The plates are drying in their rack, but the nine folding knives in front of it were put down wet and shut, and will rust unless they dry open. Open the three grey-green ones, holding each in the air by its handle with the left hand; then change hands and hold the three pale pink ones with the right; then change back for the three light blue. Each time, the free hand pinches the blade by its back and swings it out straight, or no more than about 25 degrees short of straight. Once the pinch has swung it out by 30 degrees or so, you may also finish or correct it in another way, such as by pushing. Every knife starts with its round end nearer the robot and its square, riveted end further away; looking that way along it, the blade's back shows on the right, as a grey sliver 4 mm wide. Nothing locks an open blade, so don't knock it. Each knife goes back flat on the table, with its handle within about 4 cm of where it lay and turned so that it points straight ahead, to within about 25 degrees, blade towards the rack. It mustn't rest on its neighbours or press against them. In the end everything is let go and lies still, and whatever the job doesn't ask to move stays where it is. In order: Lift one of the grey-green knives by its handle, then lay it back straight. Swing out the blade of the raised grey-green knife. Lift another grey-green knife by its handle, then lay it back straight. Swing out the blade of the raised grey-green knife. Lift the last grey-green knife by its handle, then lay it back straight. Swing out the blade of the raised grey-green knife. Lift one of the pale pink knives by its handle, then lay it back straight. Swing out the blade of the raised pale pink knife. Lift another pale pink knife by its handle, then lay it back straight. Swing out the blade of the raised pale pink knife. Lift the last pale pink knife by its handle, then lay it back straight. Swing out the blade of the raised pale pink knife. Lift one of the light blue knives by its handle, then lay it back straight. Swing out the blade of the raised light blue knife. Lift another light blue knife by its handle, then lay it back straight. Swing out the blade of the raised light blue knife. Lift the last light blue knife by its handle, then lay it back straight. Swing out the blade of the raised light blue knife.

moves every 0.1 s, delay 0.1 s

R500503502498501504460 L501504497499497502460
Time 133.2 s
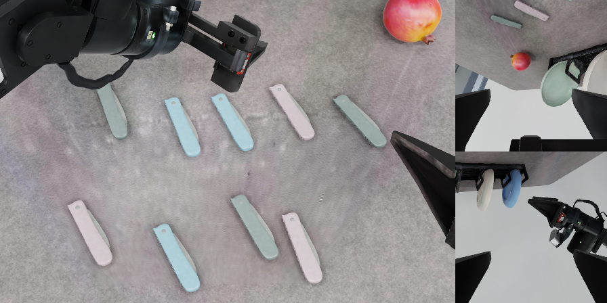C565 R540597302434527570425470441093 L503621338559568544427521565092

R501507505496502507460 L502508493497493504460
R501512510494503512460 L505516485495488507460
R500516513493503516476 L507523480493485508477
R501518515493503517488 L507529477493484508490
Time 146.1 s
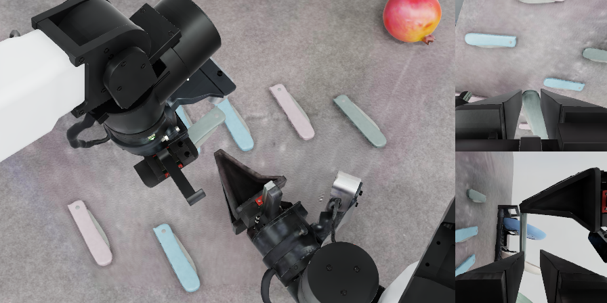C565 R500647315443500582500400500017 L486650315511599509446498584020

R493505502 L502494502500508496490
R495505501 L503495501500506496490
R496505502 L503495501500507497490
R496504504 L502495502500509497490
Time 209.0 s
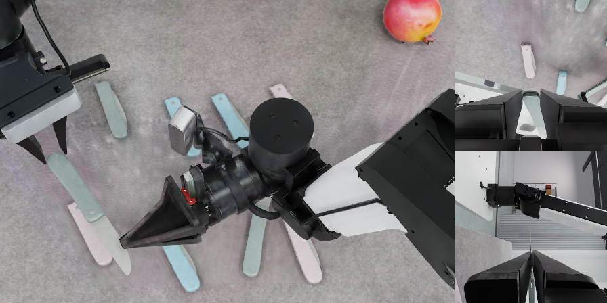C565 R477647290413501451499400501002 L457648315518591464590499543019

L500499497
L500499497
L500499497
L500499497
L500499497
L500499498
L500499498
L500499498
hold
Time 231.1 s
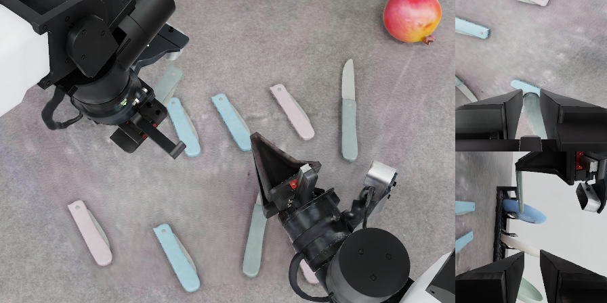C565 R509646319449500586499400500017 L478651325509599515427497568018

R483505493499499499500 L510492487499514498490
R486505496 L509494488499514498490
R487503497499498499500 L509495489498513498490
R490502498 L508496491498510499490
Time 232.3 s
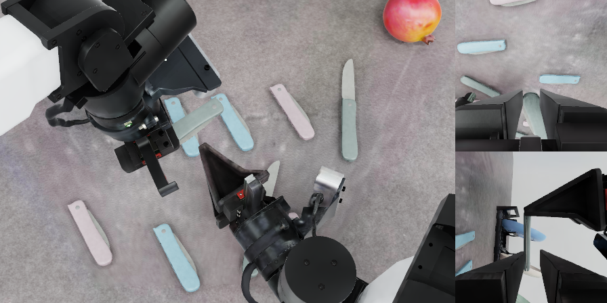C565 R497646317445500583499400500017 L483648318513599510458497591018

R499504500 L504498495498503498490
R500504500 L504498496498502498490
R500504500 L503498496
R500504500 L503499496
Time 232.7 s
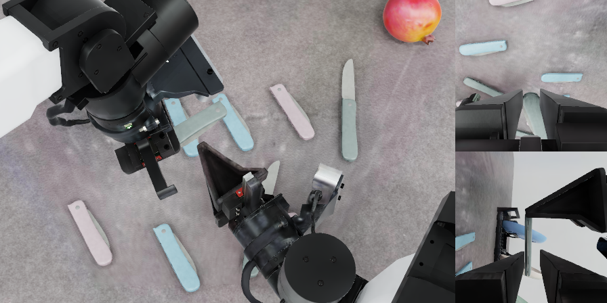C565 R496646317444500583499400500017 L484648317514599509461497592018

R500504500 L503499496
R500504500 L503499496
R500503499 L503499496
R500503499 L502499497
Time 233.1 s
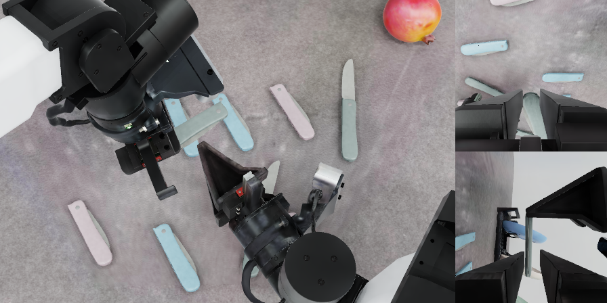C565 R496647317443501582499400500017 L484648317514599508461498592018

R500503499 L502499498
R500503500 L501500499
R500503500
R500502499
R500502500
R500502500
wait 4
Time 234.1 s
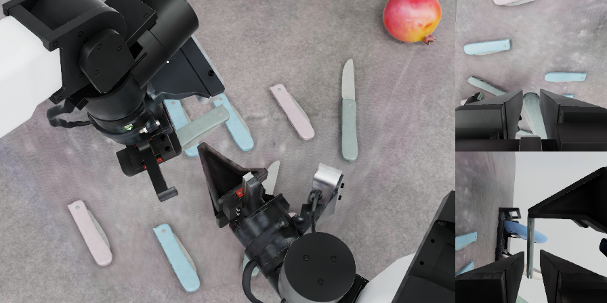C565 R496647317443501582498400500017 L484648316515599507462499592018

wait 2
R498501502
R497501503
R496500504
R496500505
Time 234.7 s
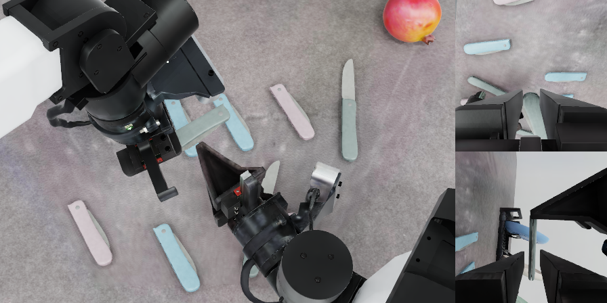C565 R496648318443502582498400501017 L485648316515599507462499592018

R497501504
R497500503
R498499502
hold
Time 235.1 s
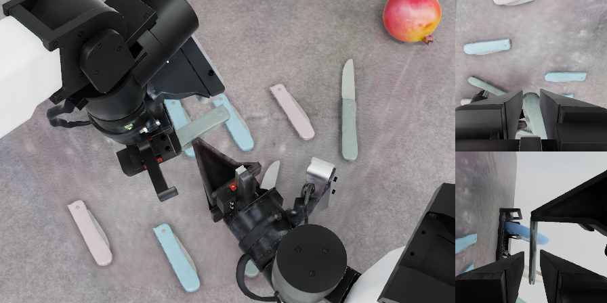C565 R495648319443502582497400501017 L485648316515599507462499592018

hold
hold
R500500500500500501483
R500500500500500501483
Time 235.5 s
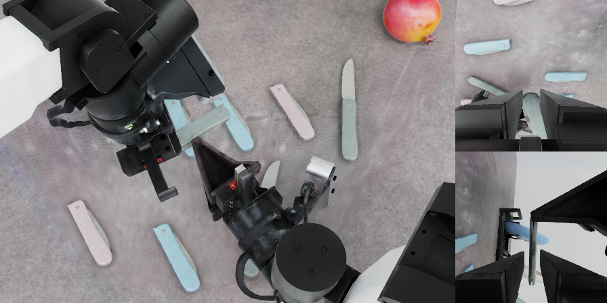C565 R495648319443502582498400501011 L485648316515599507462499592018

R500500500500500500495
hold
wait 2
R499501498500498500499 L498499500500502500490
R498501496500496500499 L495499500500504500490
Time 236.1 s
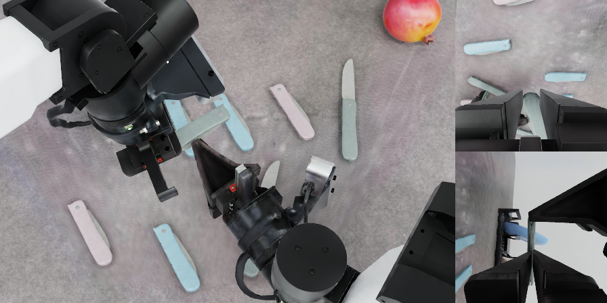C565 R495647319443501582498400500002 L484648316515599507462499592018

R495501490500490500499 L489500499500510500490
R493501486499486499499 L484500499500514500490
R492500483500482499499 L481499499500519500490
R491500482500480500499 L479499500500521500490
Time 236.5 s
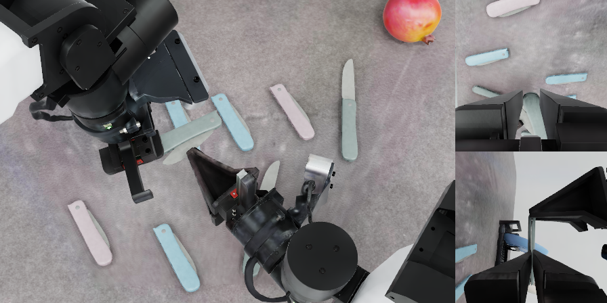C565 R493647316433502574498400500002 L480648316517598505474499597018

R490501481500479500499 L479500499500522501490
R491500481499480500499 L480500499500522501490
R491500482499480500499 L481500499500522500490
R491501482499479500499 L482500499500522500490
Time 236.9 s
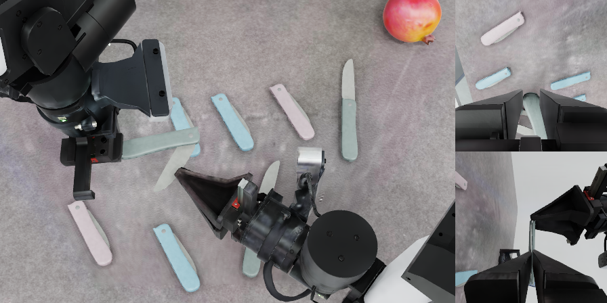C565 R490647310416502554498400500002 L473648316517599500501499600018

R491501483499479500499 L483500500501522500490
R492500483499480500499 L484500500501522500490
R492500484499480500499 L486500500500523500490
R492500484499479501499 L486500500500523501490
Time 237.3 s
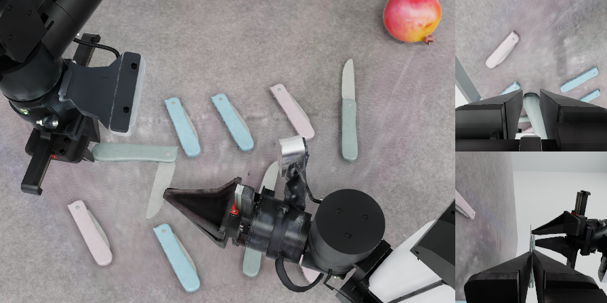C565 R486647304405502530497400499002 L467648316517598496528499596018

R492501485498479500499 L487500499500522501490
R491500484498479500499 L488501498499522500490
R491501485498480500499 L490501498499523500490
R492501486498480500499 L491501498499523500490
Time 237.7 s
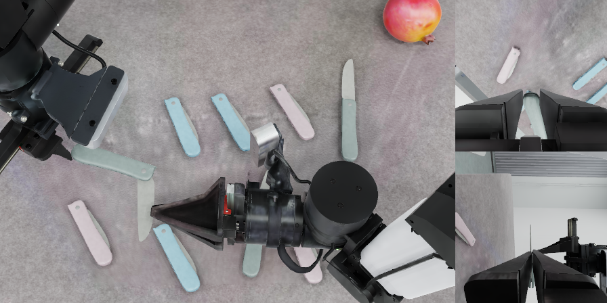C565 R483647298400502504498400499002 L462648317515599492553499585018

R492500486498479500499 L492500497499522500490
R492500487498479499499 L493500496499522500490
R495500490498487499499 L496501496499514500490
R495501492498489499499 L497501496499512500490
